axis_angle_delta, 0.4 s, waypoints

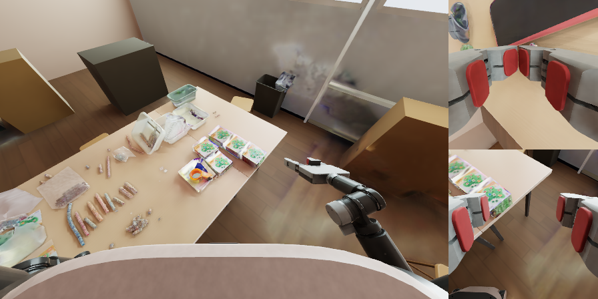R 535 -399 326, 74 1 -67, 0 -100 -1, 105. L -109 738 10, -52 48 -71, 52 -47 -71, 12. Base. Camera 80 -1 1015, 61 0 -79, 0 -100 0

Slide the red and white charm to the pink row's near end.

right position: 0.0 0.0 -0.1; rotation: 0.34 -0.25 0.91 0.4; gripper: 10.6
left position: 0.9 -1.6 -0.1; rotation: -0.95 -0.30 -0.12 0.9; gripper: 1.2
base: 0.0 0.0 0.0
